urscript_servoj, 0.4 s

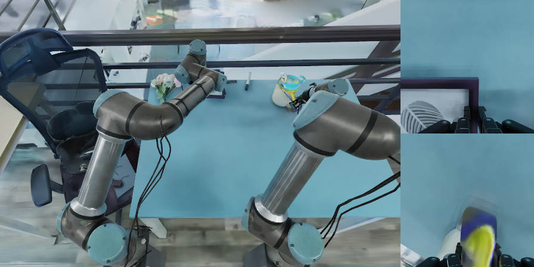R joints 57 -62 105 -154 -66 -68, 687 -473 83, 49 16 -85, -59 79 -19, 41. L joints 60 -39 57 -116 -86 -27, 802 26 63, 15 -1 -99, 4 100 0, 14. Camera -99 20 1012, 54 0 -84, 0 -100 0
servoj([0.9936, -1.0883, 1.8397, -2.6849, -1.1476, -1.1951]) # right
rq_move(137) # right
servoj([1.0542, -0.6765, 0.9971, -2.0218, -1.5023, -0.4730]) # left
rq_move(215) # left

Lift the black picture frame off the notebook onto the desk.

servoj([0.9165, -1.1816, 1.9841, -2.7031, -1.1212, -1.2747]) # right
rq_move(36) # right
servoj([0.9677, -0.9447, 1.4984, -2.2479, -1.4951, -0.5707]) # left
rq_move(255) # left
